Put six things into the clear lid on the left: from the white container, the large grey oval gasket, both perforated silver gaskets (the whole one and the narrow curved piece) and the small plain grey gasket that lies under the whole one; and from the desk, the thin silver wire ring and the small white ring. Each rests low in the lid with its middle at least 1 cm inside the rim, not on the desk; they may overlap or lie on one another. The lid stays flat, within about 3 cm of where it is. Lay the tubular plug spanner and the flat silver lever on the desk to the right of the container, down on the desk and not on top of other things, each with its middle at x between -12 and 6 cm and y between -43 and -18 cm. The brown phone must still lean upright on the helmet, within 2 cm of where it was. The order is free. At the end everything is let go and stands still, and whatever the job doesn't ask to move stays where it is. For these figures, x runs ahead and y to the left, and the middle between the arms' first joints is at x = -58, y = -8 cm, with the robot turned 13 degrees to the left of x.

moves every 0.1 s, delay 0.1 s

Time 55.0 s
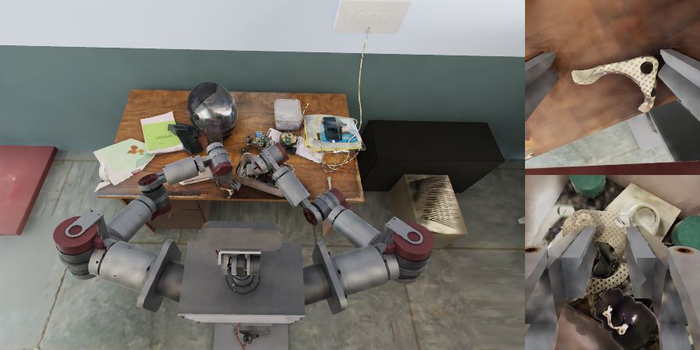C561 R494800423494589545599501511022e546729340 L461810405503600506591500458072e405723365

R502501496504510500500
R502500498506508500500
R503500498506507500500
R502501498503504500500
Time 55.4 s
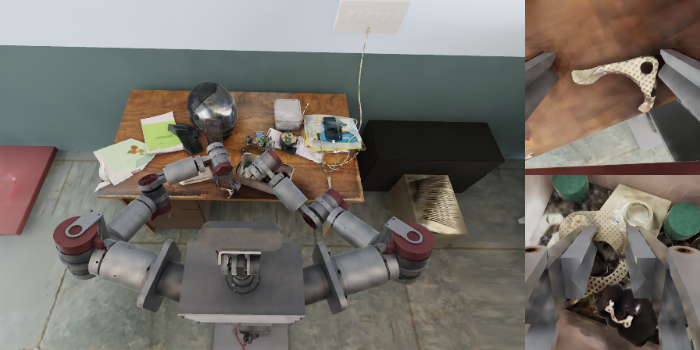C561 R495800422501585552600501497022e545732339 L461810405503600506591500458072e405723365

R500496500
R499490500
R500492500
R500498500
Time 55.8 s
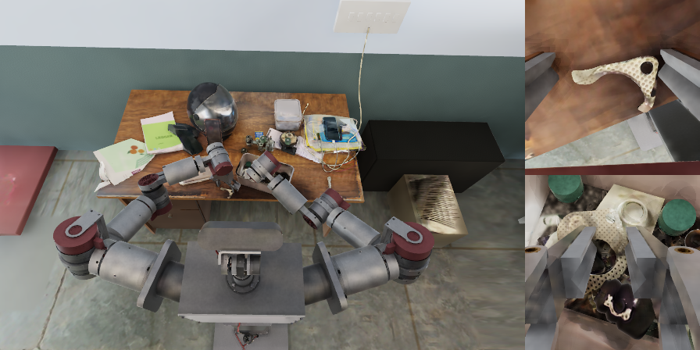C561 R495799421502585552600500496022e545732339 L461810405503600506591500458072e405723365

R500502500
R500502500
R500500500
R500500500
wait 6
L500501499
L501501498501500501500
L501501499
L501501498
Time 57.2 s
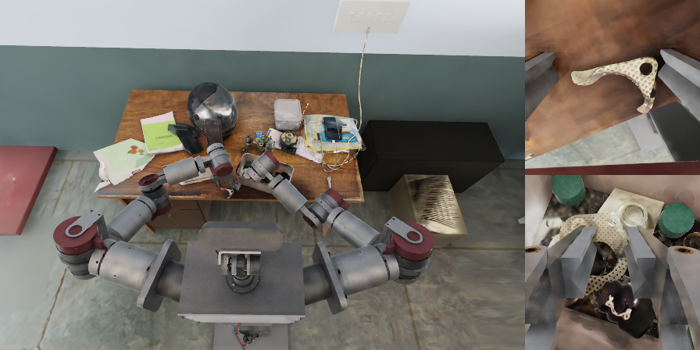C561 R495798421502585553600500496022e545732339 L461810405502600507591501458072e406723365

L501501498
L502502498500501500500
L501502499
L500502499
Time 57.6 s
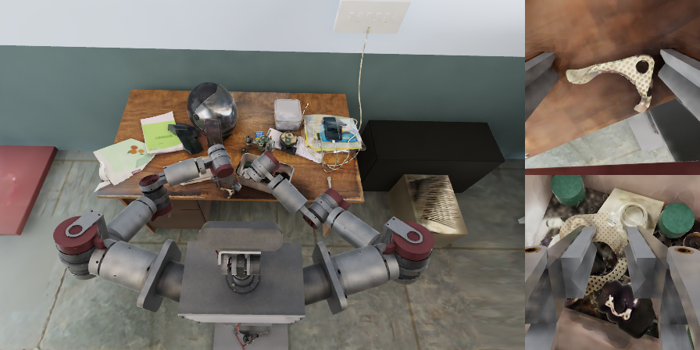C561 R495798421502585553600500496022e545732339 L462811404502600507591501458072e406723364

L500502500
L500503500e497496503
L500503499e497496503
hold
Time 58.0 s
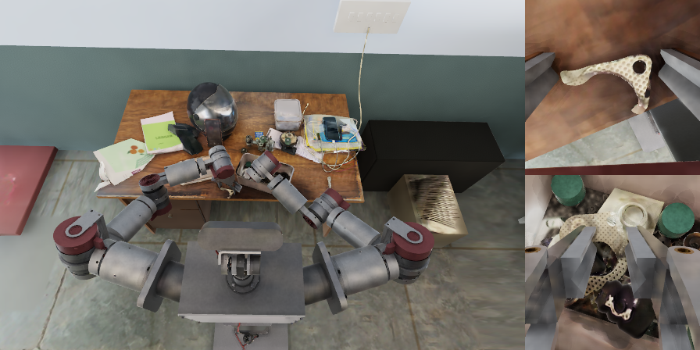C561 R495798421502585553600500496022e545732339 L463811404502600507590501457072e406723364

L500502500
L500502500
L500500500
hold
